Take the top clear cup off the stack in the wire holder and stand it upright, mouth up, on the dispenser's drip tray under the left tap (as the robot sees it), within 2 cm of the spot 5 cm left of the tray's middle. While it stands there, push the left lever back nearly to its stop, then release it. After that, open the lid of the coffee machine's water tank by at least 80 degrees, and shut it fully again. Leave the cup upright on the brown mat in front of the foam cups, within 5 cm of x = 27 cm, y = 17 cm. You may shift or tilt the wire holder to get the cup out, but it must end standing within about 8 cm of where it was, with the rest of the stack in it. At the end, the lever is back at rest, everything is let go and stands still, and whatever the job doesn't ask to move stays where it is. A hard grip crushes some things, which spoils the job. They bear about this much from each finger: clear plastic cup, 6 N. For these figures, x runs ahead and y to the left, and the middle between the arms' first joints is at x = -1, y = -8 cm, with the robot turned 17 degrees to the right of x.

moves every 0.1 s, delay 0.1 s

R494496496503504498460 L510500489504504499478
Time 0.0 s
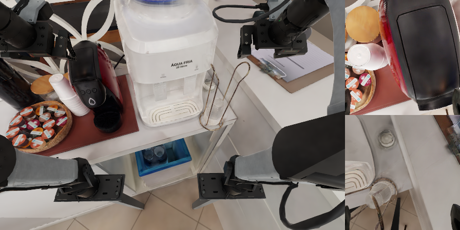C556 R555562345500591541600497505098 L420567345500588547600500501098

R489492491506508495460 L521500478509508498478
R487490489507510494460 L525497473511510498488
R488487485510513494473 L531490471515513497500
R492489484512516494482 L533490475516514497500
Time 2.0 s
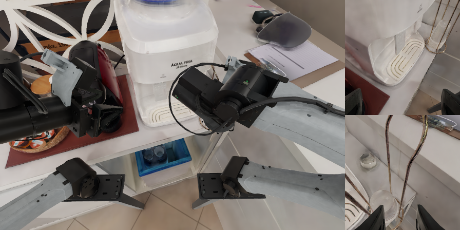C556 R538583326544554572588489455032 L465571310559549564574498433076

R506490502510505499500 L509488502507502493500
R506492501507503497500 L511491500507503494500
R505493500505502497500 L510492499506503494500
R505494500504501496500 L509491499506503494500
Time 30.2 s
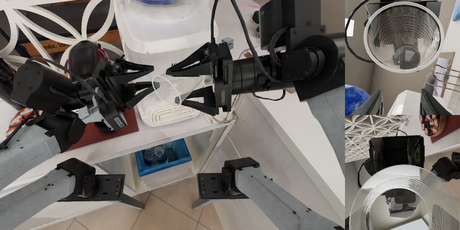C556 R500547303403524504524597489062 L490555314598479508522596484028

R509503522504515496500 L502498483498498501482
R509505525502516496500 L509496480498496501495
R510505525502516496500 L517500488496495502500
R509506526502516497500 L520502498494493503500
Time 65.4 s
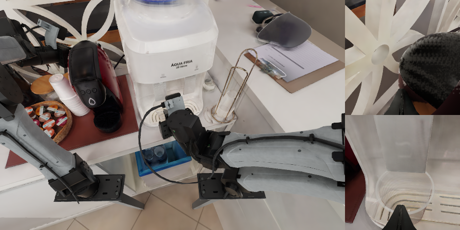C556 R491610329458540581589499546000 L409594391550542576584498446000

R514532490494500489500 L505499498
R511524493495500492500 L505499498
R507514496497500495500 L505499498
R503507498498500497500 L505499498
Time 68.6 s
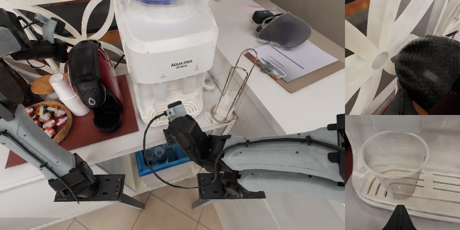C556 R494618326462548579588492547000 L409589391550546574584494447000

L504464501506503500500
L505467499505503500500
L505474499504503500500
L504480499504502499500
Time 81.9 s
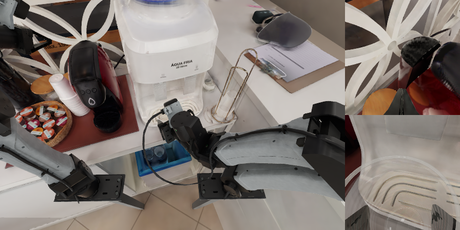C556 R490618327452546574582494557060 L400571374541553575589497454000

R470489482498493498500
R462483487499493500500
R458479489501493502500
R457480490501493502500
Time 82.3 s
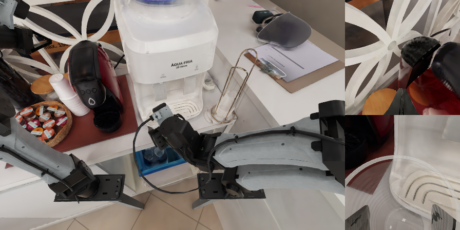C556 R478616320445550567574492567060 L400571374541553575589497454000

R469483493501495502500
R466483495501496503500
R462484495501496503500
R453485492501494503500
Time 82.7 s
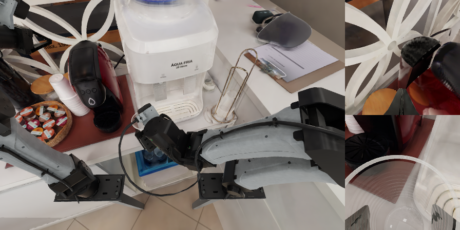C556 R470615318442551563570491571060 L400571374541553575589497454000

R463483494501496504500
R462481495502496505500
R459480495502495505500
R451480492502494505500
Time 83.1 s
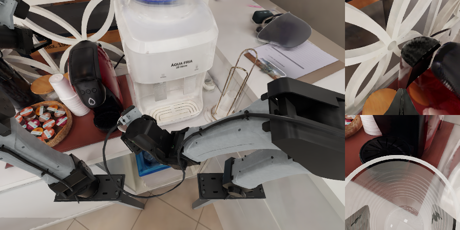C556 R459615316439552560566491575060 L400571374541553575589497454000

R460481493502495505500
R459483495501495505500
R457486498501495505500
R449488499501494504500
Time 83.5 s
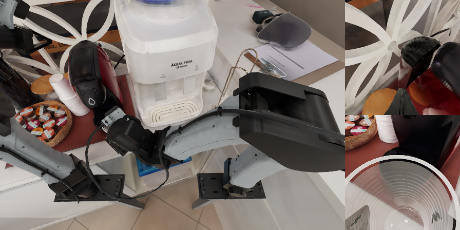C556 R448614315436552557563492577060 L400571374541553575589497454000

R460488497501494504500
R460488498501494505500
R457490500502495504500
R448493502502495504500
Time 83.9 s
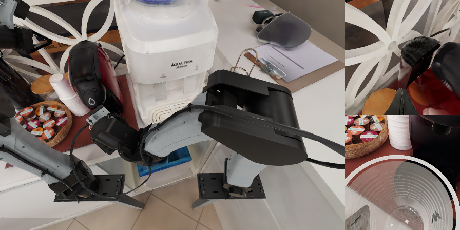C556 R437615315434552555560492580060 L400571374541553575589497454000

R458492501502495504500
R460492501501495504500
R457492501501495504500
R449494503501495504500
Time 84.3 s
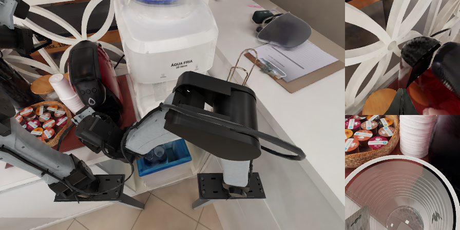C556 R422617317432551553557493582060 L400571374541553575589497454000

R455505505501496503500
R465513505501497502500
R476513504
R480508505501498502500
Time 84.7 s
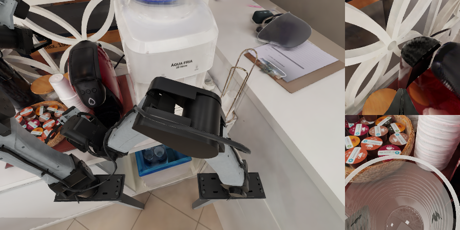C556 R414624318432552551556492583060 L400571374541553575589497454000

R480500505502498504500
R479495506502498506500
R482496505502499505500
R485495505502499505500
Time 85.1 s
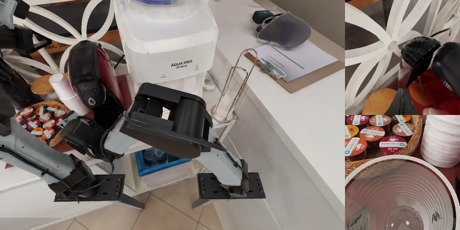C556 R411628319431553550554492584060 L400571374541553575589497454000

R487494505502499505500
R488495505502499504500
R489497504501499503500
R490499504
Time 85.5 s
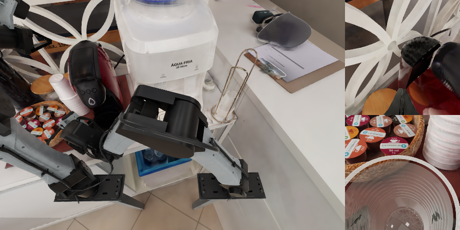C556 R409629320430551550555493583060 L400571374541553575589497454000

R491502503
R493502502
R495502502
R496502501
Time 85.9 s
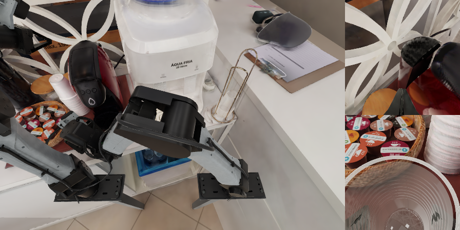C556 R408629320429549550555494583060 L400571374541553575589497454000

R496502501
R496502501
R496502501
R497502501
R499502501
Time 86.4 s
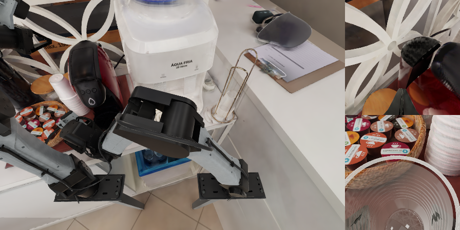C556 R407629320429549551555493583060 L400571374541553575589497454000

R500502500
R500502500
R500502500
hold
R501502500
R501502500
R501502500
R501502500
R501502500
R501502500
R501502500
R501502500
R501502500
R501502500
hold
R501502500
hold
R501502500500500500516
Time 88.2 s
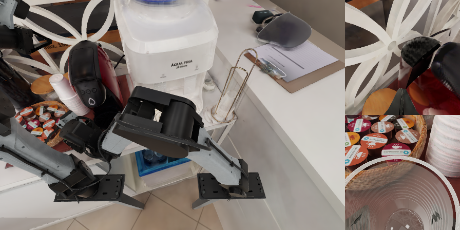C556 R407629321428549550554493584060 L400571374541553575589497454000

R501501500500501500516
R502500503501502500509
R504496508502504501500
R503493509502504502500
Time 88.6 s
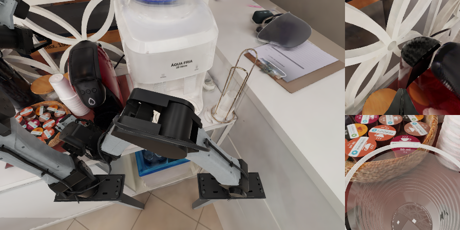C556 R406631318428551546551494586075 L400571374541553575589497454000

R503493509502504502500
R510492504502504502500
R516491499502504502500
R526487494502504501500
R530478491502503502500
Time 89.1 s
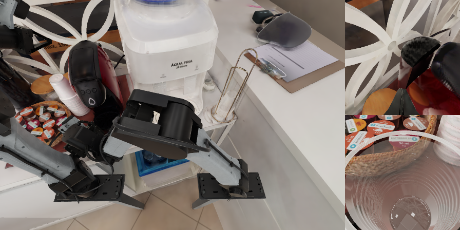C556 R411635317430553548552492585075 L400571374541553575589497454000

R533460490502502505500
R535447489502502507500
R539440491502502507500
R540437493501502507500
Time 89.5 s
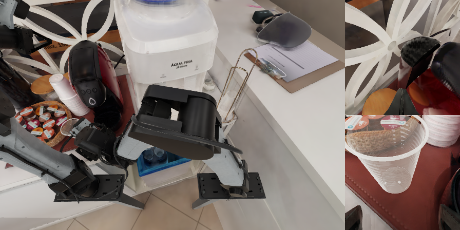C556 R424627313430553548552491585075 L400571374541553575589497454000

R542437495501502506500
R541440492500500505500
R524458488500498504500
R509476487499496503500
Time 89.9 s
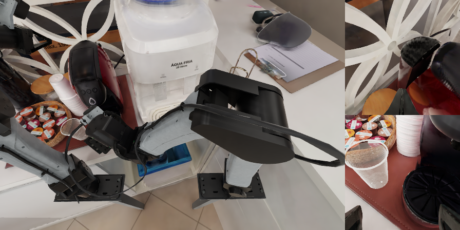C556 R438610315431549553557491582075 L400571374541553575589497454000

R499492488499496502500
R498497488498495501500
R496494488498495502500
R494492488499495503500
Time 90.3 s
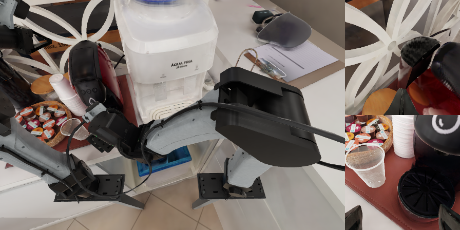C556 R439610315432550553557490582075 L400571374541553575589497454000

R494491489499496504500
R495490492499497504500
R496490493499497504500
R496491494500498503500
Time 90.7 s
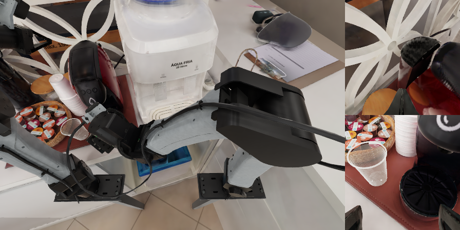C556 R438609313431550552555492583075 L400571374541553575589497454000

R497494496
R498498498
hold
R499499502
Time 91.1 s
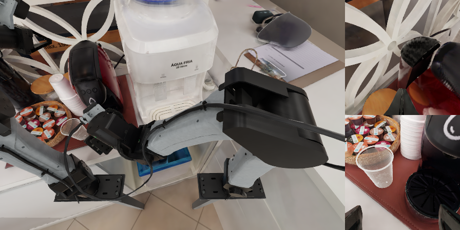C556 R438608312429549550554492584075 L400571374541553575589497454000

hold
hold
hold
hold
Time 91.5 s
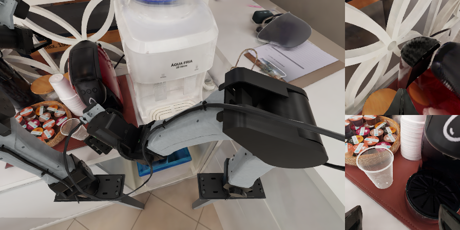C556 R438608312429549551554493584075 L400571374541553575589497454000

hold
L500500500500500500540
L500500500500500500540
L500499500500500500540
L500499500500500500531
L500500500500500500524
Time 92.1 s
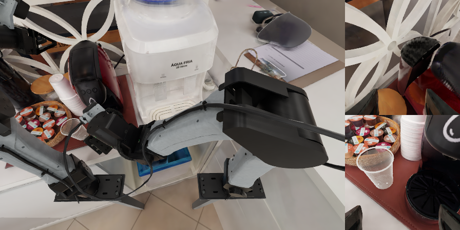C556 R438608312429549551554493584075 L400571374541553575589497454061

L500500500500500500509
hold
hold
hold
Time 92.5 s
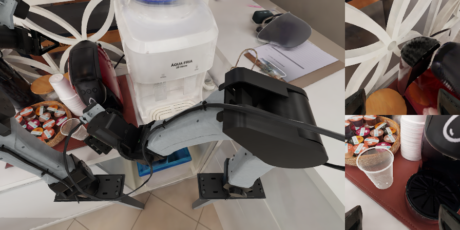C556 R438608312429549551554493584075 L400571374541553575589497454069

hold
hold
hold
hold
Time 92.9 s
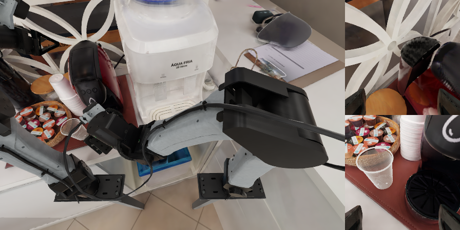C556 R438608312429549551555493583075 L400571374541553575589497454069

hold
hold
hold
hold
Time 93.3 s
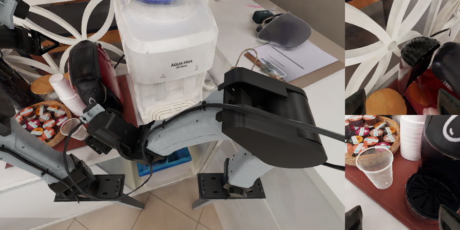C556 R438608312429549551555493583075 L400571374541553575589497454069

hold
hold
hold
